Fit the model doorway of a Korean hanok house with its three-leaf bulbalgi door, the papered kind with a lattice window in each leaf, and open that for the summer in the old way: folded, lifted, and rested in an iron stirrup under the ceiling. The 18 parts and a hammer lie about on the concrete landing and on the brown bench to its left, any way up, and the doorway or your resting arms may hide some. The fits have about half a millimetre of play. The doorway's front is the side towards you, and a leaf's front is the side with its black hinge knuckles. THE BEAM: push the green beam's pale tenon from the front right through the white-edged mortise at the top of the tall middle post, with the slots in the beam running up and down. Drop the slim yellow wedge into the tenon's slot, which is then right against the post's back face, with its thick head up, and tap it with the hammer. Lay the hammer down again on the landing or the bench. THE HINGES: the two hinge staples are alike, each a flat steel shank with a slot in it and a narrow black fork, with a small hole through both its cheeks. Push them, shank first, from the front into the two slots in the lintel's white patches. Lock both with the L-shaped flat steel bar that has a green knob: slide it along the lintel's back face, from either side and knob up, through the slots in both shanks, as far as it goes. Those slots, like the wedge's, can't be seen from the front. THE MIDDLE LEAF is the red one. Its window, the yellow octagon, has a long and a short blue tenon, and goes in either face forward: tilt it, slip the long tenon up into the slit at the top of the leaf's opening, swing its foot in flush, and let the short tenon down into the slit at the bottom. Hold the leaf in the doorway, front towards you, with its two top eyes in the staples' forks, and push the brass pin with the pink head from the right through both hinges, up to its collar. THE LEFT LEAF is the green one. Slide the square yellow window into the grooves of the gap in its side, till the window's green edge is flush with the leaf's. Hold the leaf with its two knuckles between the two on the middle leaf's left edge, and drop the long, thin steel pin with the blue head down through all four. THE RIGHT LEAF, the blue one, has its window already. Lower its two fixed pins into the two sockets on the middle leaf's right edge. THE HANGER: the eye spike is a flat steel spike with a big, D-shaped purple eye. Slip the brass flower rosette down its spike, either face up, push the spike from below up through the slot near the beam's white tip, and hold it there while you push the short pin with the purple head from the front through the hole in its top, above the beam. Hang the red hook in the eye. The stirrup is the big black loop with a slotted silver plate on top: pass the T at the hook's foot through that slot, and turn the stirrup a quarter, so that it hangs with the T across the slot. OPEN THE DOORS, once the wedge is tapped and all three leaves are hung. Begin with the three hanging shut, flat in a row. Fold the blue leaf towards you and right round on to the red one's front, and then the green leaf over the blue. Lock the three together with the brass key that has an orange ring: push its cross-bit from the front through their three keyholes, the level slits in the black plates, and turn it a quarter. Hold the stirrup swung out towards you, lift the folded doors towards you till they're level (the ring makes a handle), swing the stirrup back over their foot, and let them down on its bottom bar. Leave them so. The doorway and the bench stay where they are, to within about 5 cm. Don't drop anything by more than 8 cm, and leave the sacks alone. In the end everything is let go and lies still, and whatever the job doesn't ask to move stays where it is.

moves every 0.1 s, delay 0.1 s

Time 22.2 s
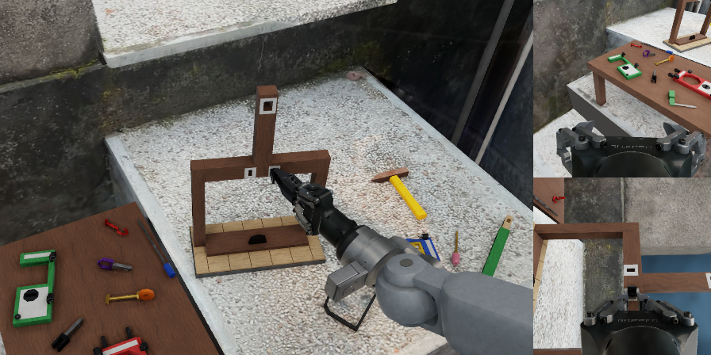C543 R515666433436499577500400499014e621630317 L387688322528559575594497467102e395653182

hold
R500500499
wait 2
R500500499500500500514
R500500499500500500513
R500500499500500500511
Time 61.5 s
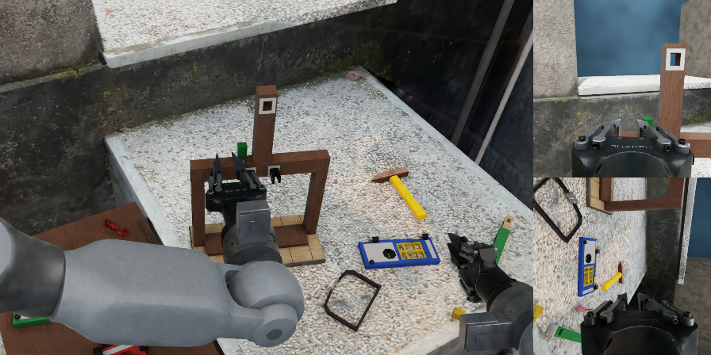C543 R586674405487541590483409539016e644636262 L493655429480508598598501520024e427608331

R459510479495484486500 L491515474494520513500
R459510479495484486500 L491521471493528517500
R459510479495484486500 L484528468492528518540
R459511478495484486500 L487527468492528517540
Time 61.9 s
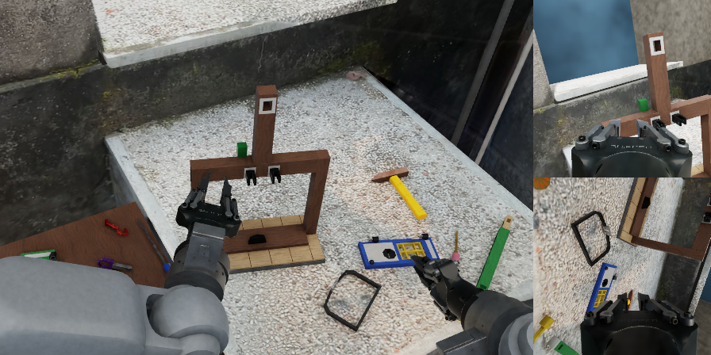C543 R571680397478553582457419540016e643634266 L490660419510514599597521487030e408602320

R459510479495483486500 L486524471493526516540
R459510479495483486500 L485522474494524515534
R460510479495484486500 L485521476494523515523
R459511478495484486500 L483519478494522515511
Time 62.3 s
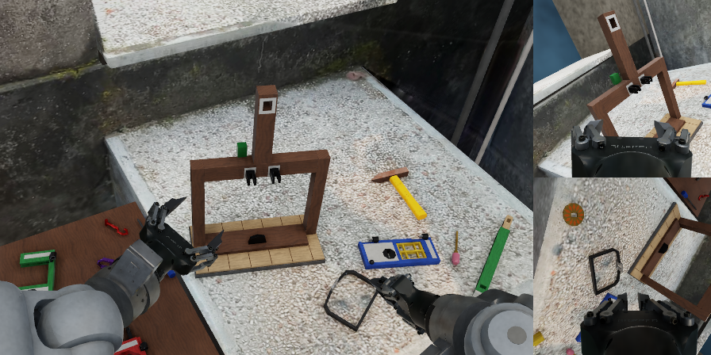C543 R554685389472565571433434534016e642629276 L486670407543528586576540449082e388597303

R459511479495484486500 L483518480494523515500
R460511479495484486500 L482518481494523515500e487498477
R460511478495483486500 L480518481494524516500e492498485
R460511479495483486500 L480519480494526516500
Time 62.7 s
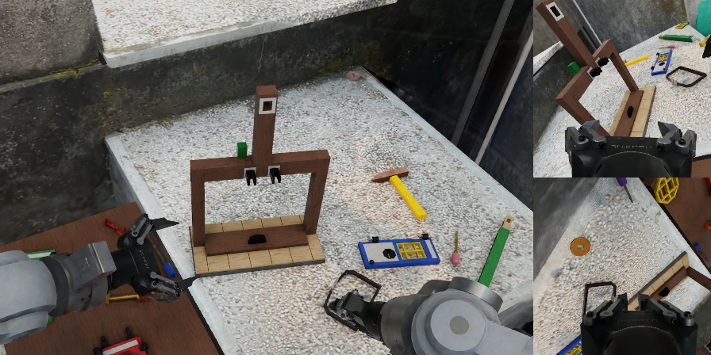C543 R537691381472577558415452522016e635621292 L482679395563548562540548422088e382594292

R461511480495484486500 L479519479494528517500
R461511480495484486500 L479522477494530519500
R461512480495484486500 L479522478494530520500
R462512481495484485500 L479523477493530520500
